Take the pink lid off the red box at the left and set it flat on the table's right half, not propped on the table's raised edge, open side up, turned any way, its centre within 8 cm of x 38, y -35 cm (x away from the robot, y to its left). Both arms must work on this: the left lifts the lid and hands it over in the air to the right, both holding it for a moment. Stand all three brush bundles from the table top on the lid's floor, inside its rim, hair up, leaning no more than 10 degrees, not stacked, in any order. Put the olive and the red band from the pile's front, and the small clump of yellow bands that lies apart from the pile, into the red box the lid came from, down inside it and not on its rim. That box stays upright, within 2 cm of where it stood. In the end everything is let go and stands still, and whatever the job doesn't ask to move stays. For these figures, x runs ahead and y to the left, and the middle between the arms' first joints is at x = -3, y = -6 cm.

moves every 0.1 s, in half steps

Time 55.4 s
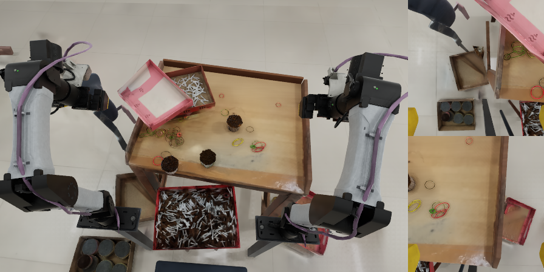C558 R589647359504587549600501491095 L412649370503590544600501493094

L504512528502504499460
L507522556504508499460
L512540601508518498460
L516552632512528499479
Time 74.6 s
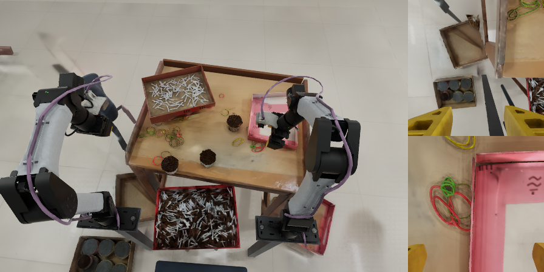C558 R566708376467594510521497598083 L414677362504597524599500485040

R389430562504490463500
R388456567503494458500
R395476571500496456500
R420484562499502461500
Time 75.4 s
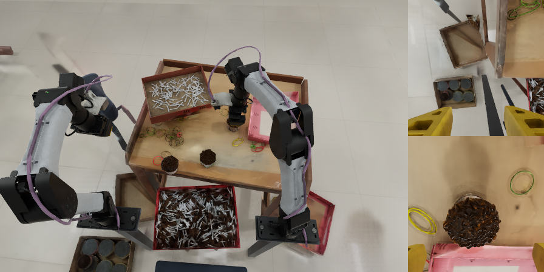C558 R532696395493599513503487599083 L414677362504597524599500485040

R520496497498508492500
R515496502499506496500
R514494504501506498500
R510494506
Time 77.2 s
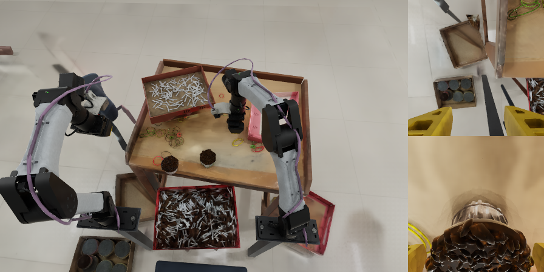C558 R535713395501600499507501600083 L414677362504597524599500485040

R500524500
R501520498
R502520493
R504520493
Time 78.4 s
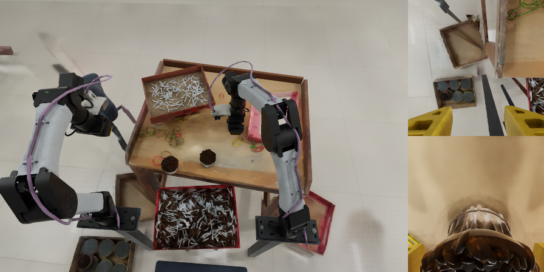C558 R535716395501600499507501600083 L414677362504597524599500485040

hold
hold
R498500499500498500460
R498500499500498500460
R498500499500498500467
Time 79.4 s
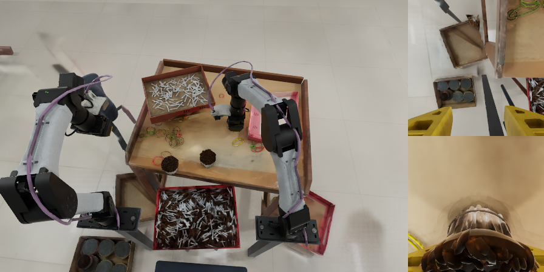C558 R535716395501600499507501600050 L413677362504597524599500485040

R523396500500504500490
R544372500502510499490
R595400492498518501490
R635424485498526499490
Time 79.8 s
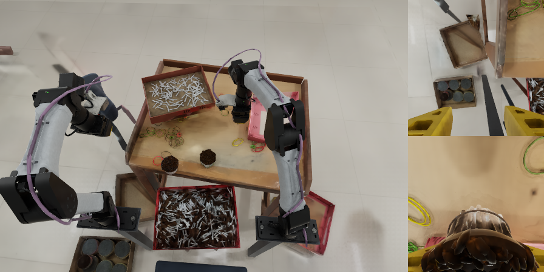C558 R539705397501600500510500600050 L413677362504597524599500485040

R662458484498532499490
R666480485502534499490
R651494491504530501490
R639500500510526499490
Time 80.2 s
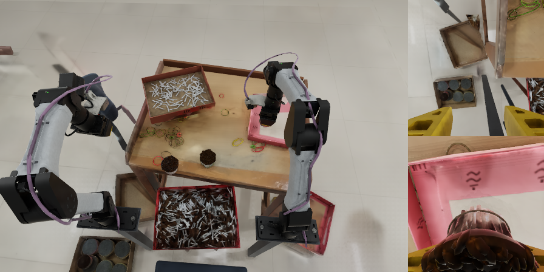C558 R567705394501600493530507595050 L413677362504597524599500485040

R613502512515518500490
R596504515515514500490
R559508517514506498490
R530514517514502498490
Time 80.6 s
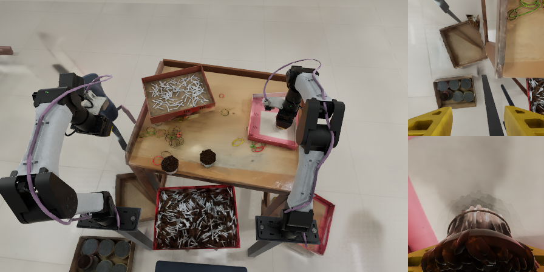C558 R585711394500600494542505591050 L413677362504597524599500485040

R508516512510498499490
R501512510510496499490
R500502515510498499490
R499500513508498498490
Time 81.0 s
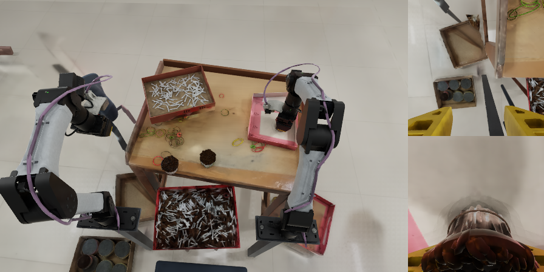C558 R586715394500600496541504591050 L413677362504597524599500485040

R501498510508498498490
R501500510508498498490
R501500510508498498490
R500500508506500498490
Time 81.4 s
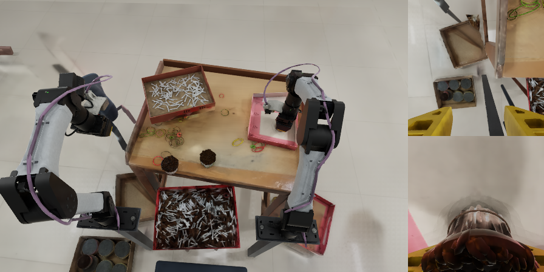C558 R586715394500600496541504591050 L413677362504597524599500485040

R500500508
R500498508
R500498508
R500500508
R500500508
R500498508
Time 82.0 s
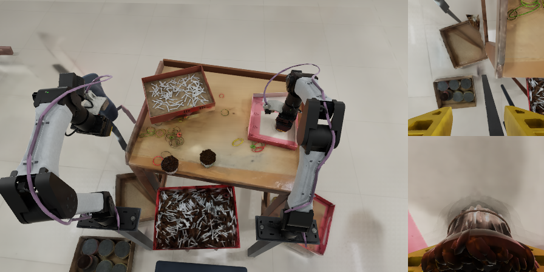C558 R586715394500600496541503591050 L413677362504597524599500485040

R500498508
R500498508
R500498506
R500498506
R500498506
R500498506
R500500506
R500498506502500501535
R500498506502500501535
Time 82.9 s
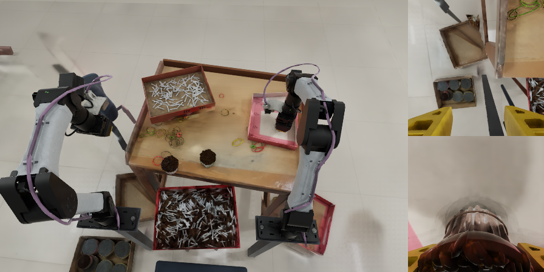C558 R586715395500600498541502591059 L413677362504597524599500485040

R500466500500500500525
R498434484492500502500
R479392471490502503500
R461362459490504503500
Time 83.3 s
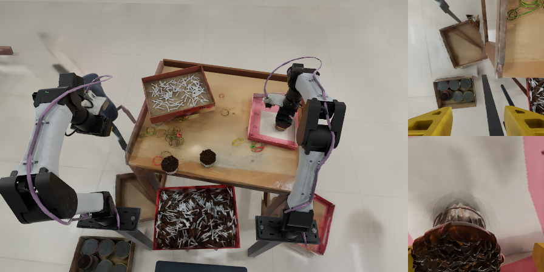C558 R585708399501600504541496591084 L413677362504597524599500485040

R422374429488510503500
R393388408488514503500
R370426391488520503500
R364462385487526504500
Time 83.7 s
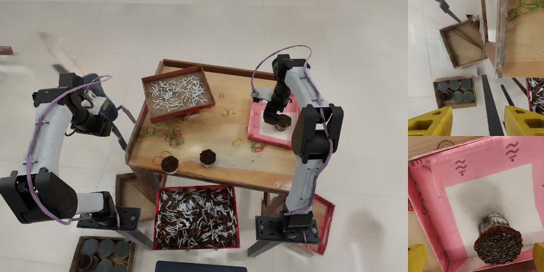C558 R567694391500600505542495591084 L413677362504597524599500485040

R369490387487532504500
R372496401490536503500
R374492413495538504500
R373488417499538504500
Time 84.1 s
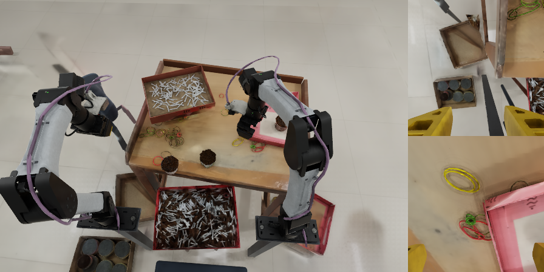C558 R543696376500600501550499587084 L413677362504597524599500485040

R373486417499538504500
R375488417499538504500
R377488418499538504500
R382490419497536503500
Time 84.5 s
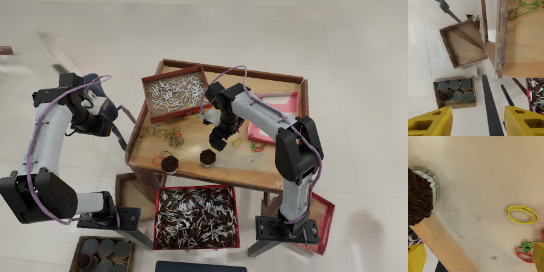C558 R519697364498600503559498581084 L413677362504597524599500485040

R401490430496532501500
R419492442496530499500
R456492469496524499500
R487494485495520497500
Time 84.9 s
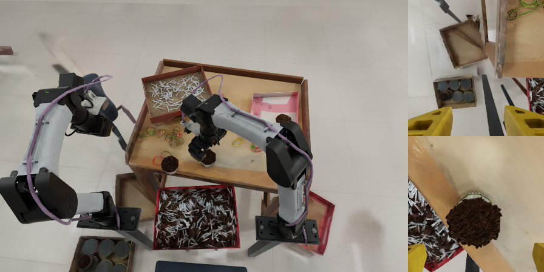C558 R504697355497600504565499576084 L413677362504597524599500485040

R509492495495514495500
R514490498495510495500
R514490498495506495500
R514492498495506495500
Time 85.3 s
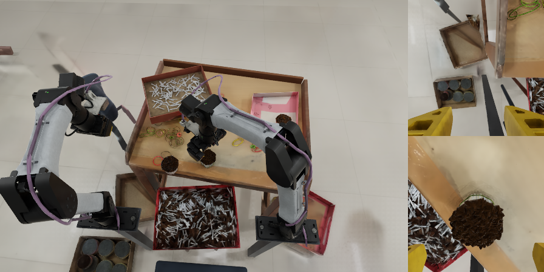C558 R504696355496600504568499574084 L413677362504597524599500485040

R514494498495504495500
R513498496495502495500
R509500495
R505500495
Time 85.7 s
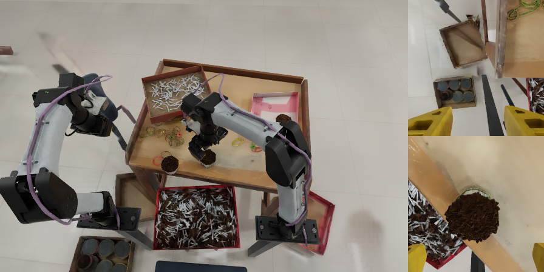C558 R506696355499600502569499572084 L413677362504597524599500485040

hold
hold
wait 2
R496524495
R497550490498500499500
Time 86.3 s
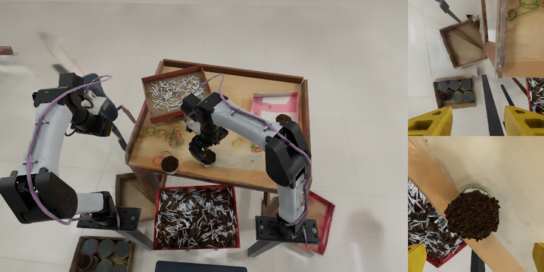C558 R506697355499600502569499572084 L413677362504597524599500485040

R498578486
R498592486495500497500
R494594493
R489590497
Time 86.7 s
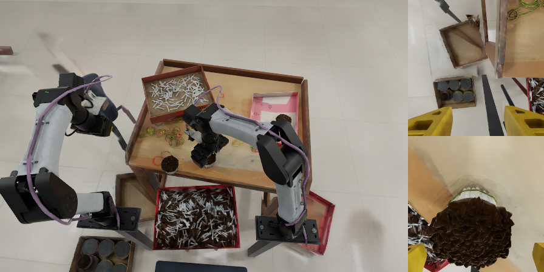C558 R508710353503600498569500572084 L413677362504597524599500485040

R487562499
R488538501505500505500
R486518502505500505500
R491512498
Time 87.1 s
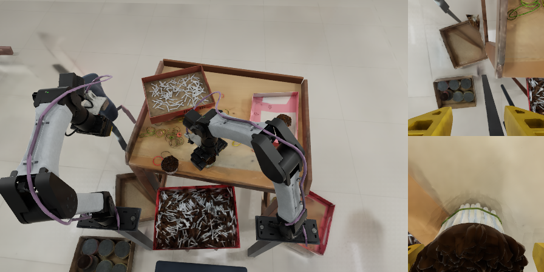C558 R507715354501600500570500572084 L413677362504597524599500485040

R496510493
R498510492
R499510490
R499510490
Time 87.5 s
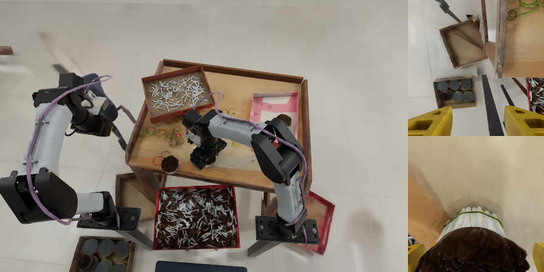C558 R506715354500600500570500572084 L413677362504597524599500485040

R500508492
R501504496
hold
hold
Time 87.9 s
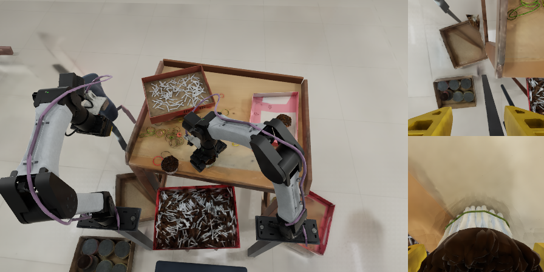C558 R506716353501600500569500572084 L413677362504597524599500485040

hold
hold
hold
R501498502500500500460
R500498500500500500460
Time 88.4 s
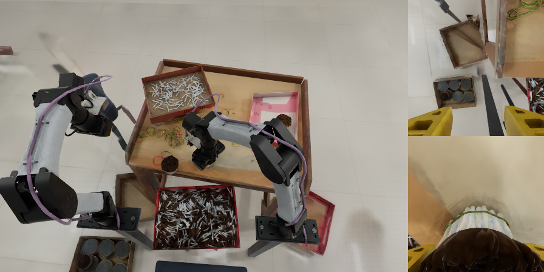C558 R506717353501600500569500572060 L413677362504597524599500485040

R500498500500500500467
R500498500500500500480
R500498500500500500480
R500498500500500500480
R505466505
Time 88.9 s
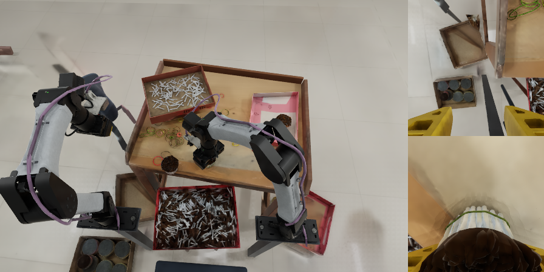C558 R506717353501600500569500572053 L413677362504597524599500485040

R511434509
R546410537500496500490
R577394561503492503490
R616398582501488502490
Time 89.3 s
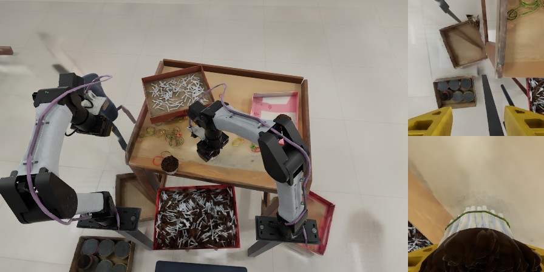C558 R513707359500600499570500572053 L413677362504597524599500485040

R635408587500484500490
R633420583499478498490
R632426577498472499490
R630430578498470499490
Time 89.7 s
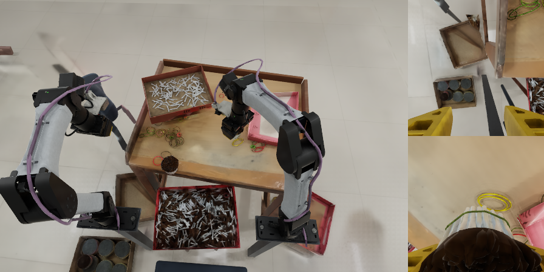C558 R534694375499600502568499573053 L413677362504597524599500485040

R630436580495470497490
R629470576493470496490
R627498568490472494490
R602550546488474495490
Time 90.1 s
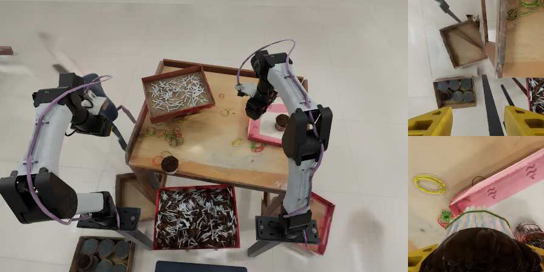C558 R556688390500600503563498578053 L413677362504597524599500485040

R574588535491478496490
R538608518493482498490
R514614515498486501490
R505596517502490501490
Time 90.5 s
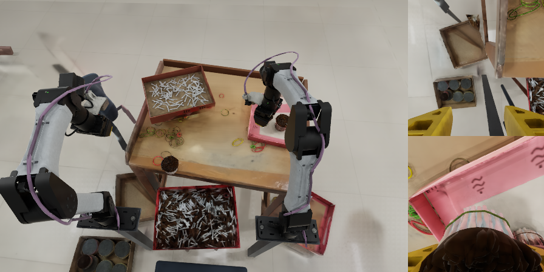C558 R563704391501600496558503582053 L413677362504597524599500485040

R502578522507494502490
R501554525509494502490
R499540519506496500490
R500530515
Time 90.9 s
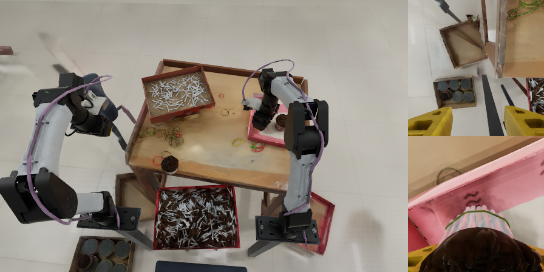C558 R563711393501600499556501583053 L413677362504597524599500485040

R501528510
R504526505
R504524501
R504520501
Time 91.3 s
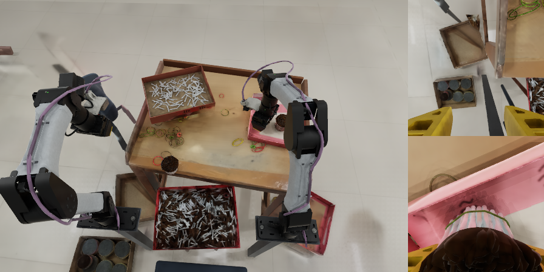C558 R563713393501600500556500583053 L413677362504597524599500485040

R504516499
R504514499
R504514499
R504514499
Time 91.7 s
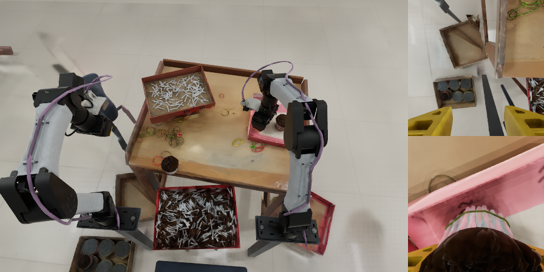C558 R563714394501600500556500583053 L413677362504597524599500485040

R501514498
R501508498
hold
hold
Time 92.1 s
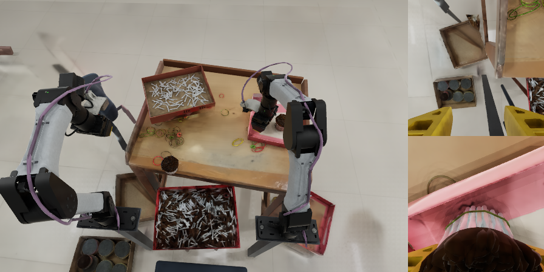C558 R563715393501600499555500583053 L413677362504597524599500485040

hold
R502500499500500500532
R502498499500500500532
R500468500500500500524
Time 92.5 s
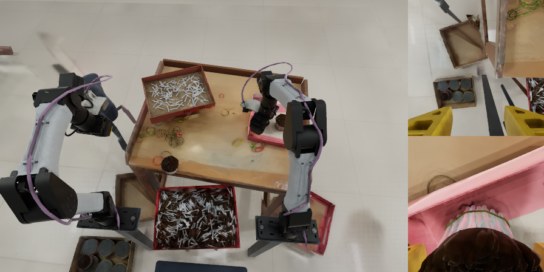C558 R563715393501600499555501583084 L413677362504597524599500485040

R500436500
R483394492502504501500
R465362485503506503500
R425372457503510503500
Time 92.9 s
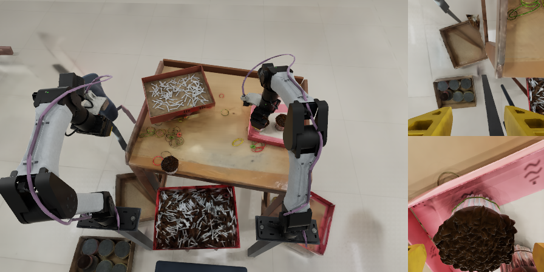C558 R561704394501600499556500583084 L413677362504597524599500485040

R390386435504512505500
R362422416504516507500
R355456414503522510500
R360482415503528510500
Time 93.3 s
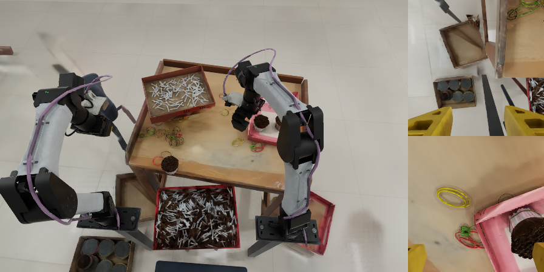C558 R543694384500600501556499583084 L413677362504597524599500485040

R359490425505532511500
R355488435510534514500
R352482440515536517500
R353480442516536518500
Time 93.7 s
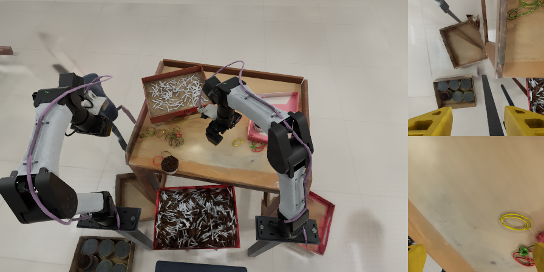C558 R517697370499600502564499577084 L413677362504597524599500485040

R353478442516538518500
R353480442513536517500
R351482444513536517500
R349486451511534516500
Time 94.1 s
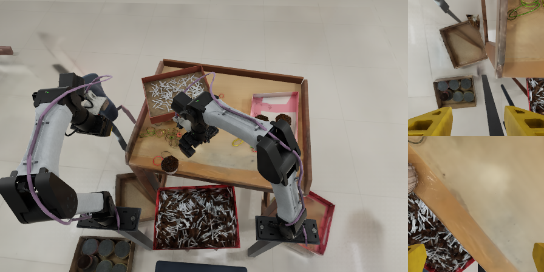C558 R497696358494600506571500571084 L413677362504597524599500485040

R354496452510532512500
R377498460508528508500
R399496464506524507500
R443490481505520505500
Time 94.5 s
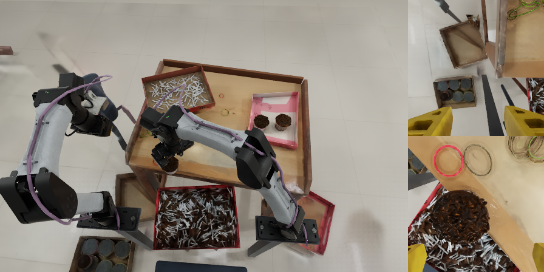C558 R473697349490599509576502565084 L413677362504597524599500485040

R474488497505516503500
R497488505504514501500
R499488511504510501500
R496488509505508503500
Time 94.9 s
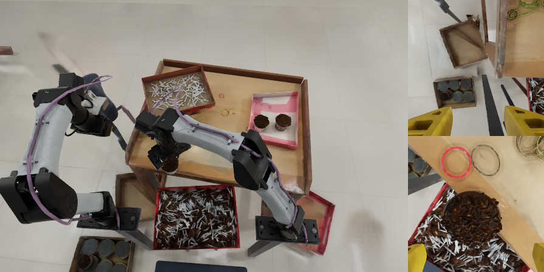C558 R472697347490599510579502561084 L413677362504597524599500485040

R494486510505506503500
R496490509505504503500
R496492507
R499498502
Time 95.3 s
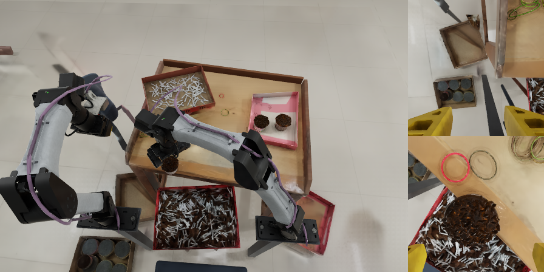C558 R471696348490599512580501560084 L413677362504597524599500485040

hold
hold
hold
R495524489498520499500
R490546480497540497500
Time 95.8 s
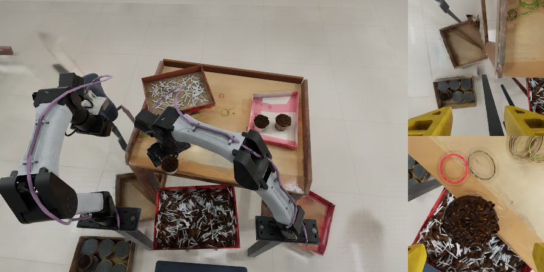C558 R471696348490599512583501556084 L413677362504597524599500485040

R490576480495556495500
R491602482494564493500
R493606490495548495500
R494598500499530498500
